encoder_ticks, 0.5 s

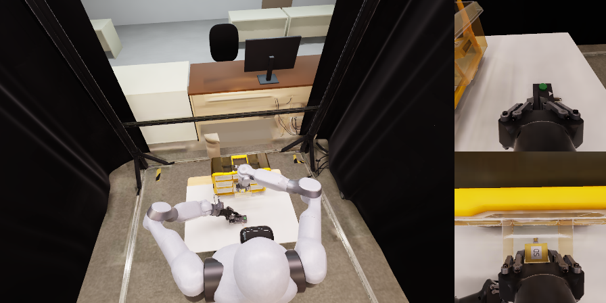R joints 20 66 -66 79 161 -32 70, 539 -53 158, 10 0 -100, 1 -100 0, 48. L joints -15 -53 97 -84 -57 -11 22, 408 -16 47, -2 -77 -64, -100 2 0, 13. Camera -80 74 1383, 63 -3 -78, -9 -100 -3
2281,2804,1302,2952,3877,1686,2849,48,1882,1443,3155,1097,1404,1922,2298,13

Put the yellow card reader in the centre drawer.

2272,2811,1298,2940,3869,1684,2842,36,1882,1443,3155,1097,1404,1922,2298,2
